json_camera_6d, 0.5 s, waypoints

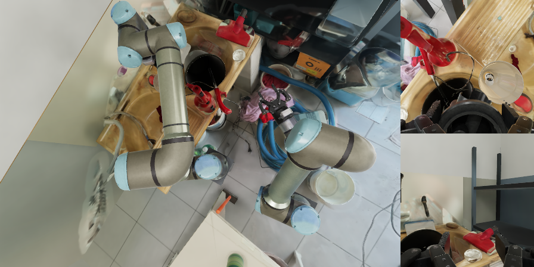R 306 -203 971, -45 -86 22, 86 -49 -13, 65. L -156 -316 949, 29 22 93, -96 12 27, 83. Camera 1407, -23 -13 -97
{"right": {"position": [0.306, -0.203, 0.971], "rotation": [-0.223, -0.132, -0.966, 0.864, -0.486, -0.133], "gripper": 0.065}, "left": {"position": [-0.156, -0.316, 0.949], "rotation": [0.049, 0.970, -0.240, -0.955, 0.116, 0.272], "gripper": 0.083}}

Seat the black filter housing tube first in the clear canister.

{"right": {"position": [0.306, -0.203, 0.971], "rotation": [-0.223, -0.133, -0.966, 0.865, -0.485, -0.133], "gripper": 0.064}, "left": {"position": [-0.205, -0.258, 0.954], "rotation": [0.569, 0.784, -0.247, -0.790, 0.605, 0.098], "gripper": 0.072}}
